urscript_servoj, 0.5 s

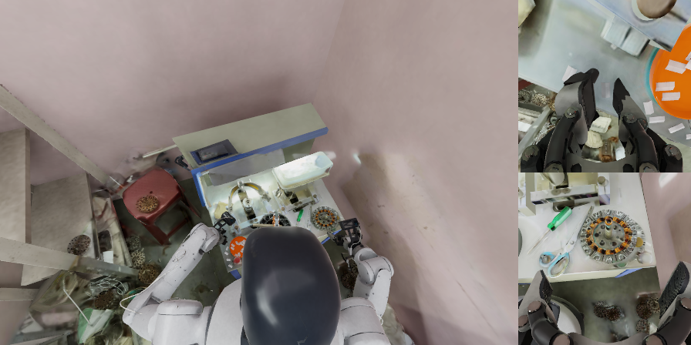R joints -109 -78 124 -134 -52 -29 62, 352 -346 153, 78 21 -59, 27 -96 1, 121. L joints 79 -51 -63 -113 53 -6 -75, 338 206 12, 23 -19 -95, -64 -77 0, 14. Camera 71 47 1184, 48 -1 -88, 1 -100 2
servoj([-1.9003, -1.3572, 2.1659, -2.3335, -0.8992, -0.4974, 1.0871]) # right
rq_move(0) # right
servoj([1.3871, -0.8897, -1.1068, -1.9790, 0.9292, -0.1008, -1.3156]) # left
rq_move(225) # left

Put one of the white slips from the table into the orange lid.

servoj([1.3678, -0.8479, -1.0634, -1.9763, 0.9060, -0.0704, -1.2873]) # left
rq_move(255) # left
